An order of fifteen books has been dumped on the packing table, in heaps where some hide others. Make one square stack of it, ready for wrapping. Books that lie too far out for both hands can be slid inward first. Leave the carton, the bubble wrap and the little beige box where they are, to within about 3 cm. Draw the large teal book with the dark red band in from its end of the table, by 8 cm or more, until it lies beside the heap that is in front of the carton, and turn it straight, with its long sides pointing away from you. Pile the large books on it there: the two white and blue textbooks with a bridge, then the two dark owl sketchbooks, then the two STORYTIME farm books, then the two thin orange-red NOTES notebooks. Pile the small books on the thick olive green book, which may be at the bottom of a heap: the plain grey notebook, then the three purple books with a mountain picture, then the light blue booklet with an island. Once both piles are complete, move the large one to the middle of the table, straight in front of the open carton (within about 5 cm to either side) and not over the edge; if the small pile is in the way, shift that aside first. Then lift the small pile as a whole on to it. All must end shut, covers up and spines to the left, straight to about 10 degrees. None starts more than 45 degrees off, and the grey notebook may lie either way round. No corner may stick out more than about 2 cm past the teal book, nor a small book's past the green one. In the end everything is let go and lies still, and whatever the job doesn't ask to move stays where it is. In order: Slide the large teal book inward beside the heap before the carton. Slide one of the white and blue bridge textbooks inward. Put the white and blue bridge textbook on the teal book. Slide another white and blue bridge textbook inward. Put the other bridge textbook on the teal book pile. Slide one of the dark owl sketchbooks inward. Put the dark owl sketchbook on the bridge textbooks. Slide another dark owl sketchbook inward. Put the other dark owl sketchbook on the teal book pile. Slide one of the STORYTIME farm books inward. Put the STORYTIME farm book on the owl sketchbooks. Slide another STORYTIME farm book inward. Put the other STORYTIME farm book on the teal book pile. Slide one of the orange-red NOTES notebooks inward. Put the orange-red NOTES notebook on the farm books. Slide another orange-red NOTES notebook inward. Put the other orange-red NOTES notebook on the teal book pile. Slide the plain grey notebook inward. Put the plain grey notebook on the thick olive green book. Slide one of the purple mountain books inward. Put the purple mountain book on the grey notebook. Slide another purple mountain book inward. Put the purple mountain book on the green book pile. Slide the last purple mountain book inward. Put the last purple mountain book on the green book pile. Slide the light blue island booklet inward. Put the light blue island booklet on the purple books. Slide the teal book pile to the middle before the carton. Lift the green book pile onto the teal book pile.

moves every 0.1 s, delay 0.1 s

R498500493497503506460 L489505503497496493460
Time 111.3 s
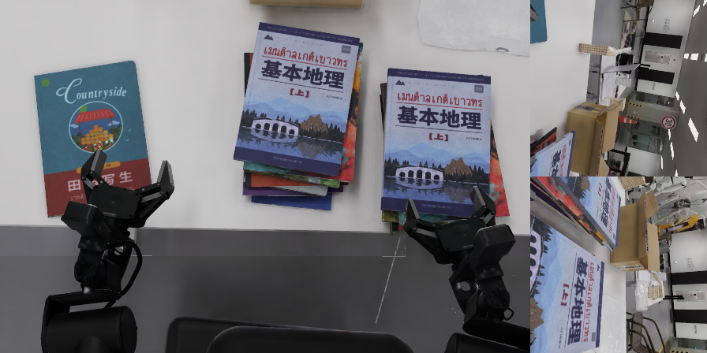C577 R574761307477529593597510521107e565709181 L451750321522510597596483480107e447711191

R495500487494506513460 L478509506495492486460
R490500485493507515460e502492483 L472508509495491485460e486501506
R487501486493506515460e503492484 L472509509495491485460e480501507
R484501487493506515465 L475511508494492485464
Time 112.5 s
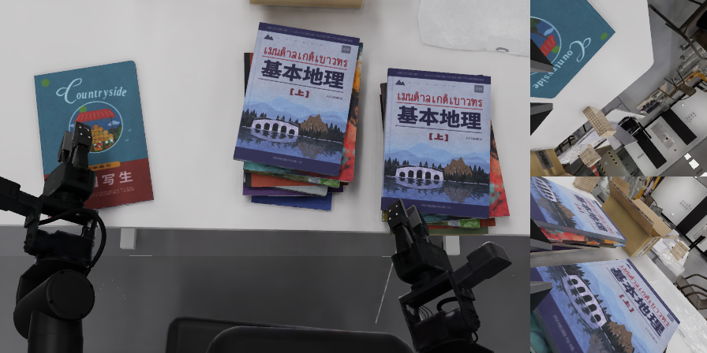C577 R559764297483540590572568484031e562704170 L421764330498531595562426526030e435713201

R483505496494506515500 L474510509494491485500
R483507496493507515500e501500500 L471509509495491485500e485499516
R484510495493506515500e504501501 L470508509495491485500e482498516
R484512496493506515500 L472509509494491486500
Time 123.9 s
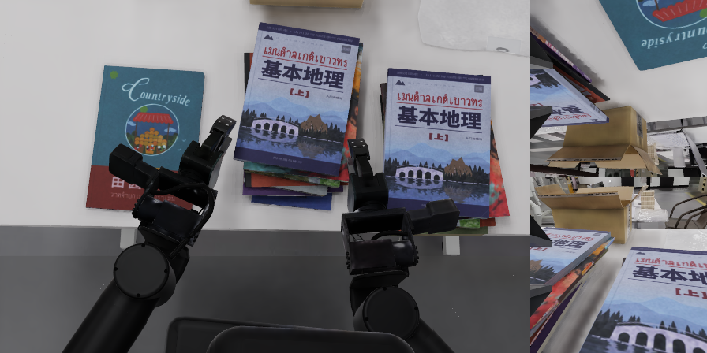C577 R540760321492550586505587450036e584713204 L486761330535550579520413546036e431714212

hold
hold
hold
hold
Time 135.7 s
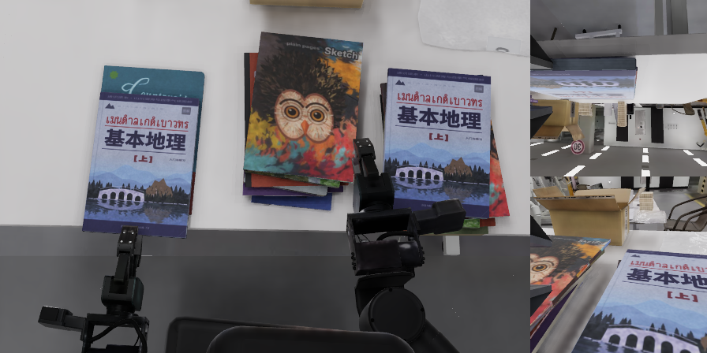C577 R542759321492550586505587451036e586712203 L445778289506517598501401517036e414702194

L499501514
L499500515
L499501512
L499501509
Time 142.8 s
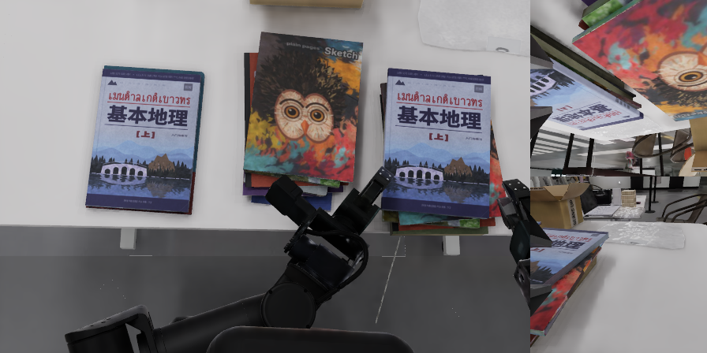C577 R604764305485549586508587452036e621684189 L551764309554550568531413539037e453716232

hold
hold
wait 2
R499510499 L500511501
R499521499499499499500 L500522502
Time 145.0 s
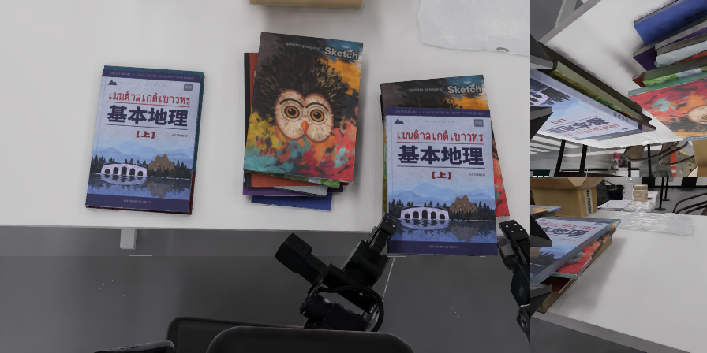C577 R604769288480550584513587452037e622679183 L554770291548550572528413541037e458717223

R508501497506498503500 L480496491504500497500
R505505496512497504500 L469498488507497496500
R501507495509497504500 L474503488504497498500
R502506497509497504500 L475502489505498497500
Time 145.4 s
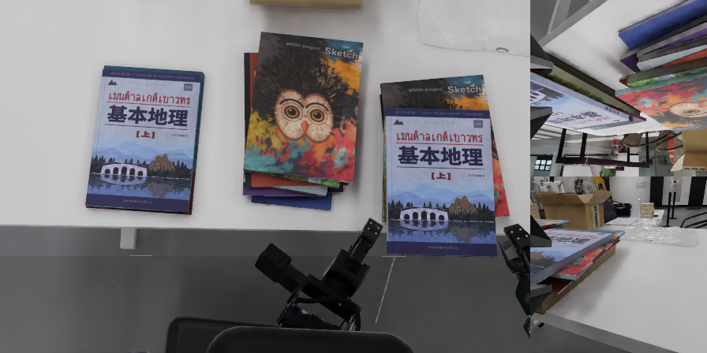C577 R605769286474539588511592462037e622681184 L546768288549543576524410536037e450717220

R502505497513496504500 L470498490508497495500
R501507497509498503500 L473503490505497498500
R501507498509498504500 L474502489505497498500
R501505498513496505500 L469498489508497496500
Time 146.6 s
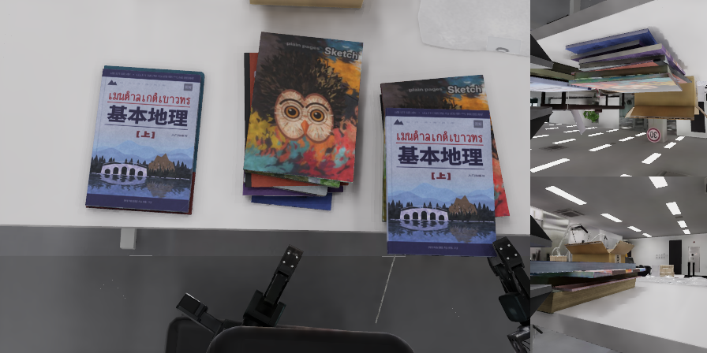C577 R600774284461500592501600500037e610698196 L514766278545509589504400508037e431713205

R486500499 L488502496502499499500
R485500501 L487499496503499498500
R483500500 L486502495502499499500
R487500500 L489501496502499499500
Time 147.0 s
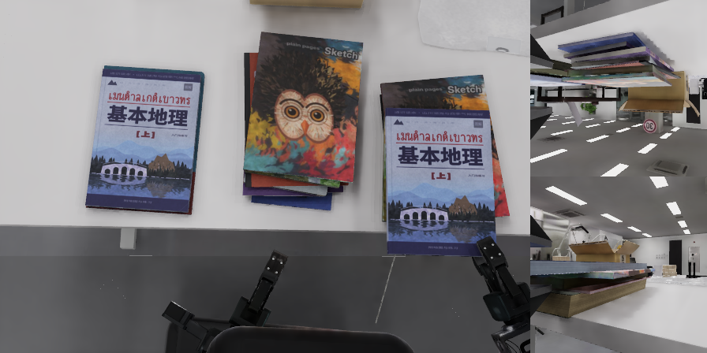C577 R594774284461500592500600500037e609698193 L508766276544504590502400504037e428711203

R490501500 L492501497
R491500500 L493501497501499500500
R491500499 L493501497502499499500e501498493
R490501499e493504495 L493501497
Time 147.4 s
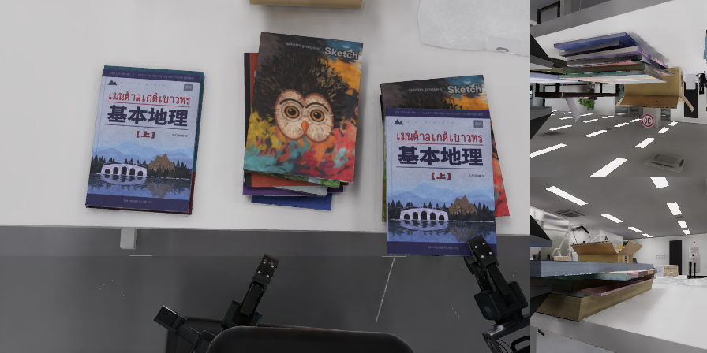C577 R590773284461500592500600500037e607699192 L505765275543501590500400501037e427711202

R491501500e492504495 L492501498501498499500
R495500500 L495500499
R498500500 L498502499
hold
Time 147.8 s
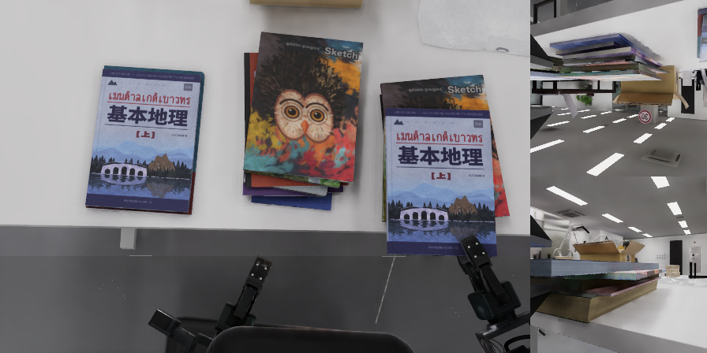C577 R588774284461500592500600500037e606700191 L503766275542499591499400500037e427710200

hold
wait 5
R499500500500500500463
R499500500500500500463
R500500500500500500476
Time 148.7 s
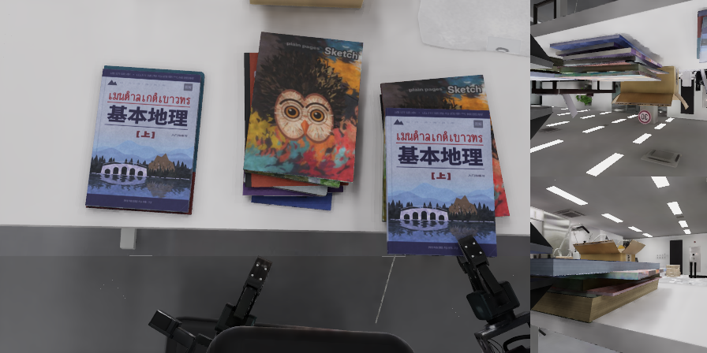C577 R587774284461500592500600500018e605700191 L503766275541500591499400500037e427710200

R500500500500500500490
R500500500500500500490
R500500500500500500490
R500499500
R500498500
R490489494
R480479489
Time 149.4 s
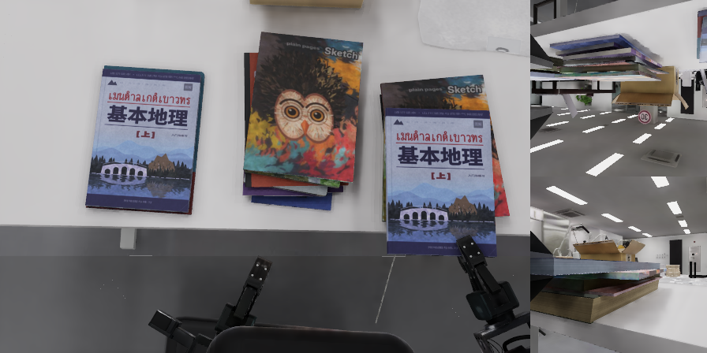C577 R586773284461501592500600499011e606699189 L503766275541500591499400500037e427710200

R476476486
R473481492
R469487497
R464489499502499501490
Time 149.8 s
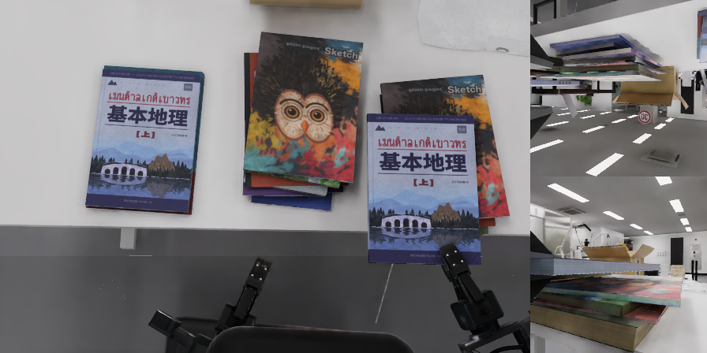C577 R576767280461502592501600499011e605696181 L503766275541500591499400500037e427710200

R462491500
R462493502
R462493503
R477494503
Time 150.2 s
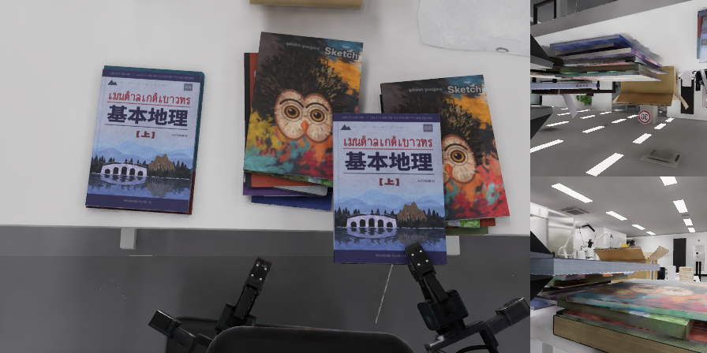C577 R561766280460502592502600499011e600698178 L503766275541500591499400500037e427710200

R477495505e484507496
R470496507e479510497
R463495506
R463495507
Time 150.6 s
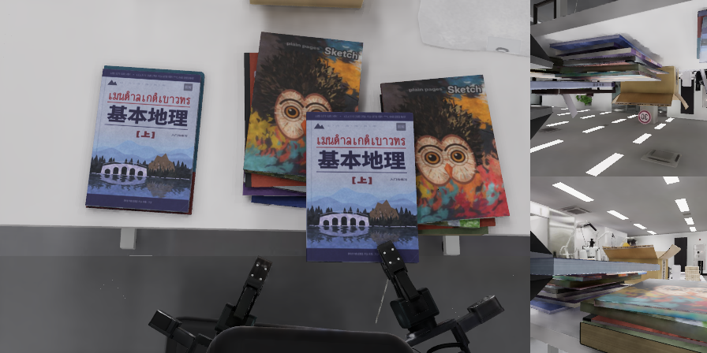C577 R550766281460502592502600499011e593701177 L503766275541500591499400500037e427710200

R462495508
R462496508
R463498507
R463499508
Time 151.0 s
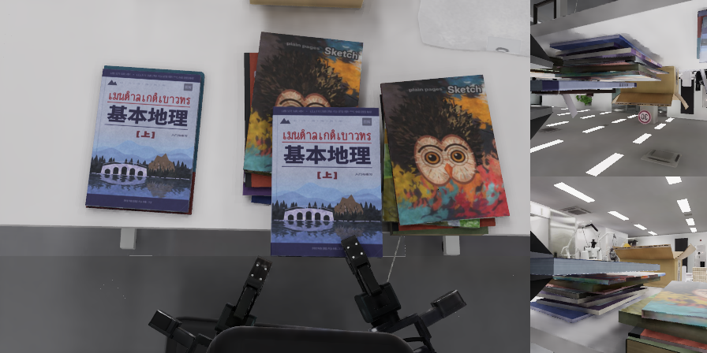C577 R535766283460501592501600499011e584705178 L503766275541500591499400500037e427710200

R464499508
R477497507
R492496505 L503500511
R500496503 L505500519
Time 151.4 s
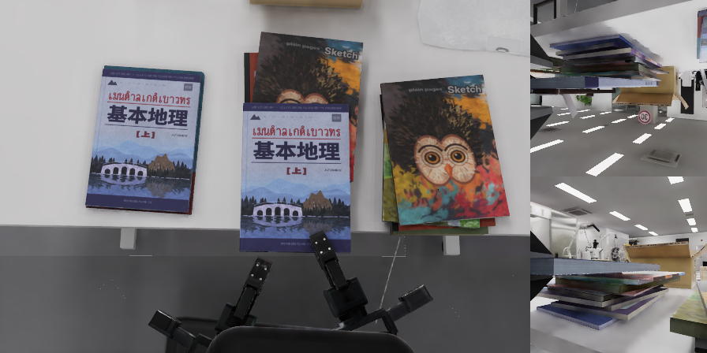C577 R524767285460501592501600499011e577708180 L503766275541500591499400500037e427710200

R500496503e508501506 L505498522
R500496503e509501507 L503498513
R497495503 L503499511
R499496502 L503500511
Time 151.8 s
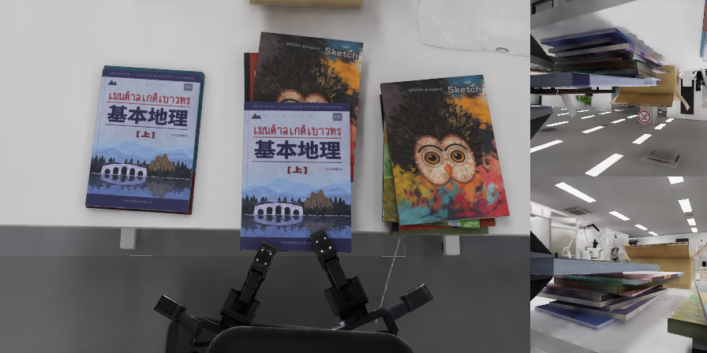C577 R524767286460501592501600499011e579708182 L505766281541500591499400500037e429712203

R500497501 L503499512
L502499510
L502499509
Re507500505 L502500508
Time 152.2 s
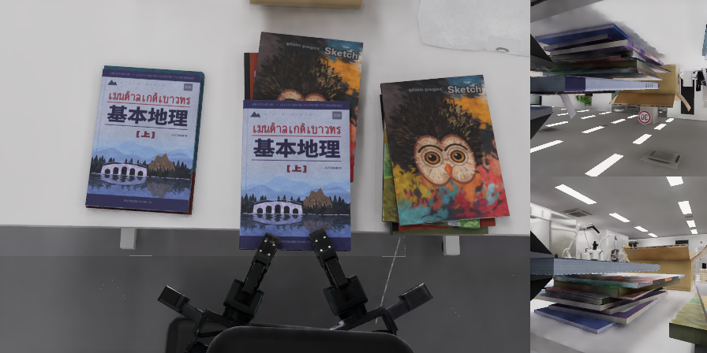C577 R524766286460500592500600500011e579708182 L506766285541500591499400500037e430712205

Re508500506 L502500509
L502500508
L501499505
L500499502
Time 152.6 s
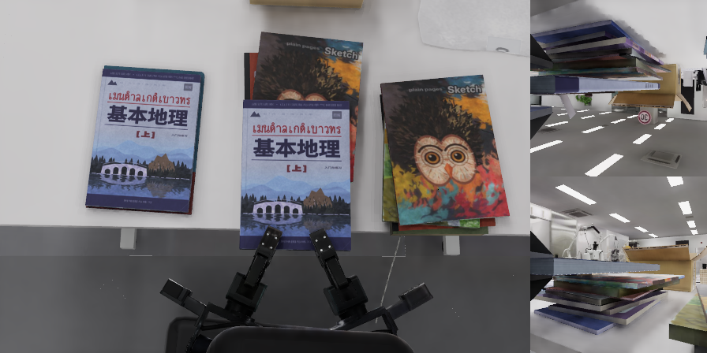C577 R524766286460500592501600500011e581708183 L507766287541500591499400500037e431713207

hold
hold
hold
hold
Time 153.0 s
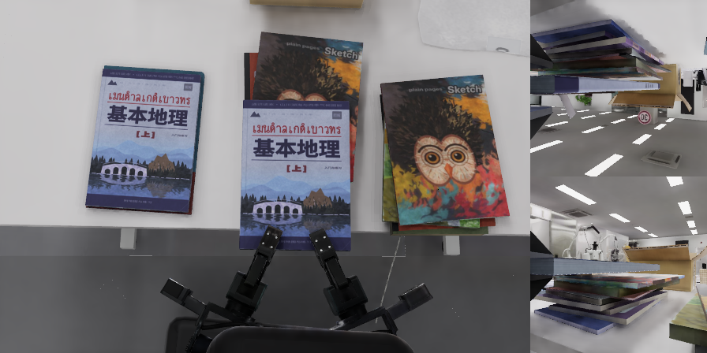C577 R524766286460500592500600500011e581708183 L507766287541500591499400500037e431713207

hold
L500500501500500500463
L500500500500500500463
L500500500500500500476
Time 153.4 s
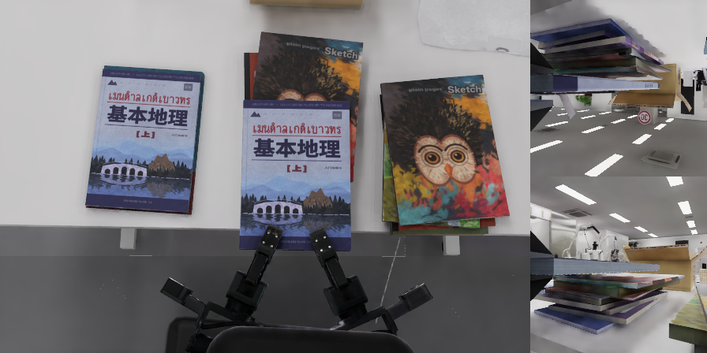C577 R524766286460500592500600500011e581708183 L507766288541500591499400500018e431713207

L500499500501501500489
L500499500500500500490
L500500500500500500490
hold
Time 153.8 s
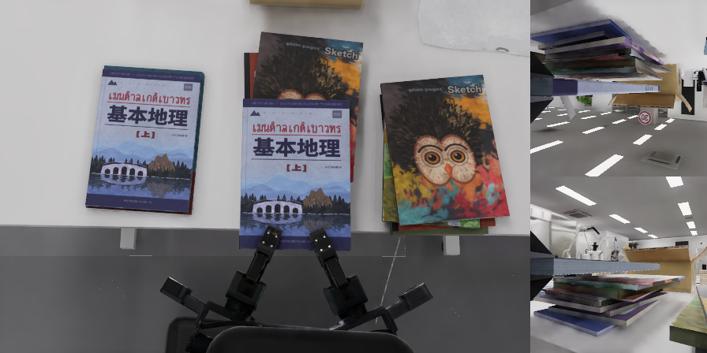C577 R524766286460500592500600501011e581708183 L507766288542500591499400500011e430713207

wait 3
R501501495500500500527
R502501490500500500527
R514502483499500500521
R526502480499500500506 L501498500
R532503478 L501498500
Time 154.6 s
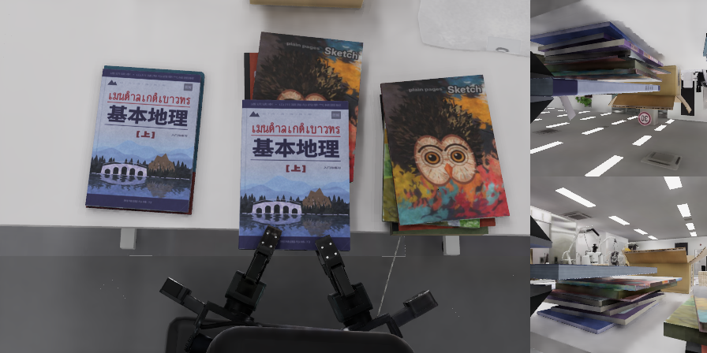C577 R528765282460499592500600501036e583707181 L506766287541500591499400501011e430713207

R522502492496501498500 L487493500
R511501506493502498500 L473489499
R506497511495503499500 L467490499500501501490
R506499510495503498500 L467495499
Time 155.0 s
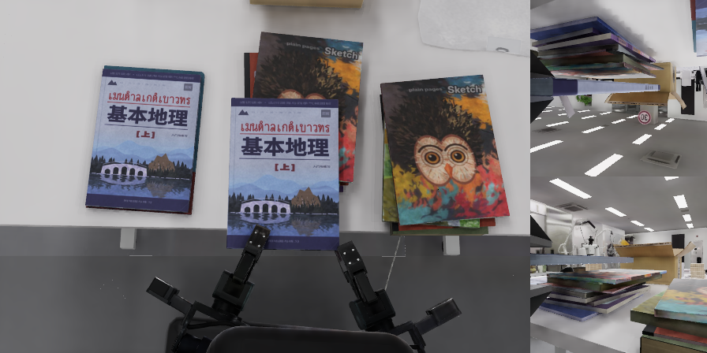C577 R535765281462504593502600496036e589703178 L500763287542500591499400500011e424710206

R506500511494503498500 L465498499
R507498511494502498500 L464499500
R507498511494502498500 L464500500
R507498512494503498500 L464502500501501500490
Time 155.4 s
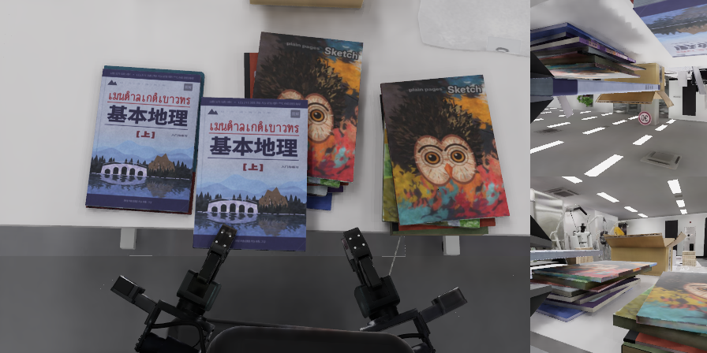C577 R538764286466513593504599487036e590703178 L486763287543500590499400501011e413705206

R506499511494503499500 L464502500
R506498512495502499500 L463504500e484487495
R507498513495502498500 L463505500e486487495
R507497514495503498500 L463506499
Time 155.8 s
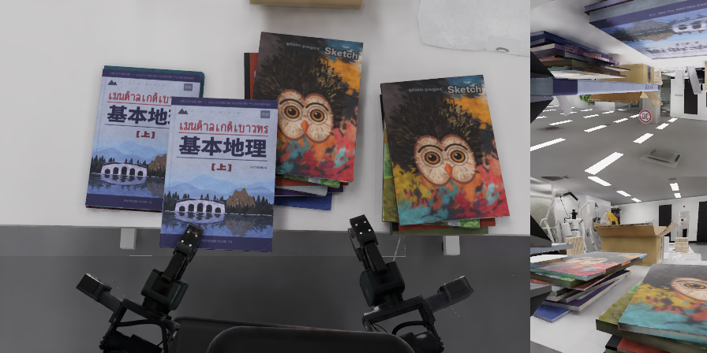C577 R541764291470522593505598479036e591703179 L473764287544499590499400500011e406700206

R506497513494503498500 L463507500500501501490
R506497513494503498500 L463508500
R506497513495502499500 L463508501
R506497514495502499500 L464510501
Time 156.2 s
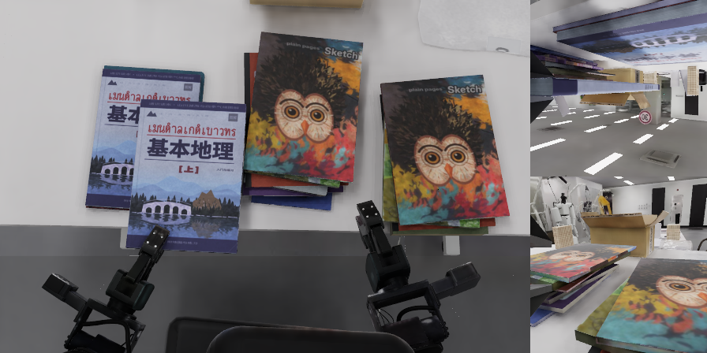C577 R544763297474531592507595470036e591704180 L458767287545500589499400500011e401696208

R506497514495503498500e494504503 L464512501
R506497514495503498500e493504503 L465512502500501501490
R504498512495503499500 L469513504
R504497511496502499500 L473514504e506506503
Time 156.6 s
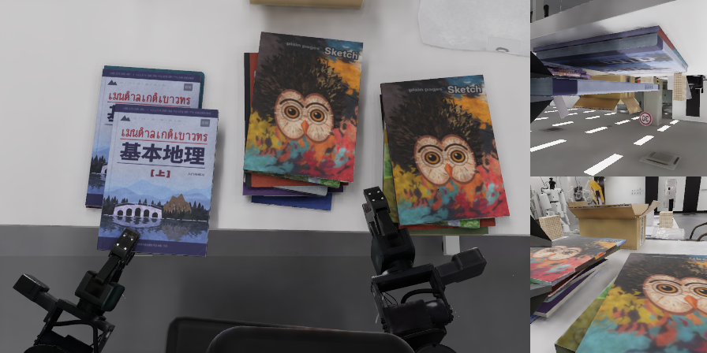C577 R547762302479538590508592462036e590705182 L445772287546500589499400501011e399695210

R503498509496501499500 L479513504e508508502
R504499507497501499500 L483510503
R503499506498501499500 L486507503
R501500503 L490504503
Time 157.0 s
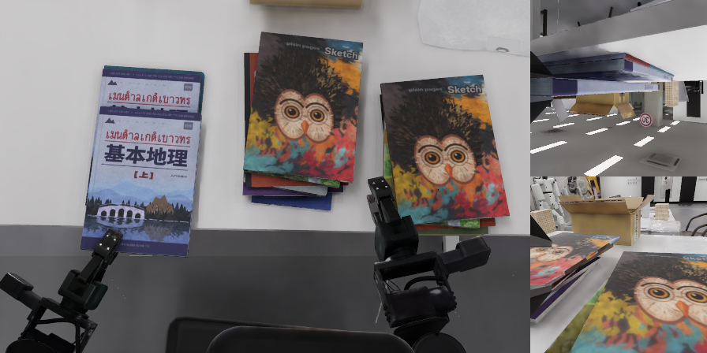C577 R548761305481543588509590458036e590706184 L438777287546500589500400501011e401697211

R502499505498501500500 L495503502
R503500506497502499500 L498503502
R503498507497502499500 L499503502
R501499506497501500500 L499503502
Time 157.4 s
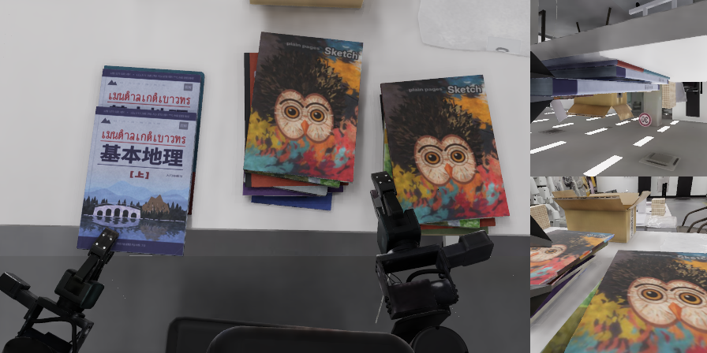C577 R550761307483546587509589455036e589707186 L436779288546500589500400501011e402698212

R502499507497501499500 L499502502
R503499506497501499500 L499502502
R501499504 L499501501
hold
